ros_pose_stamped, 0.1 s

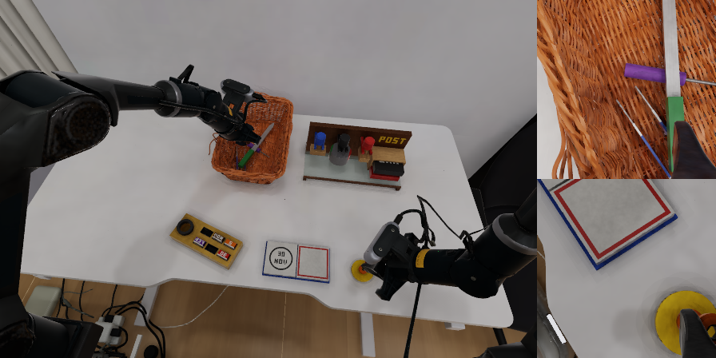R 213 -234 70, 27 43 -86, 86 -51 1, 19. L 500 84 119, 45 -21 -87, -42 -91 0, 25. Camera -1 -35 681, 55 6 -83, 10 -99 0
right_pose: {position: {x: 0.2132, y: -0.2339, z: 0.0700}, orientation: {x: -0.837, y: -0.480, z: -0.229, w: 0.124}}
right_gripper: {position: 0.0187}
left_pose: {position: {x: 0.5001, y: 0.0837, z: 0.1190}, orientation: {x: 0.944, y: -0.206, z: 0.250, w: 0.054}}
left_gripper: {position: 0.0251}

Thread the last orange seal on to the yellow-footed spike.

right_pose: {position: {x: 0.2140, y: -0.2339, z: 0.0661}, orientation: {x: -0.838, y: -0.479, z: -0.229, w: 0.128}}
right_gripper: {position: 0.0122}
left_pose: {position: {x: 0.5001, y: 0.0836, z: 0.1190}, orientation: {x: 0.944, y: -0.206, z: 0.251, w: 0.055}}
left_gripper: {position: 0.0252}
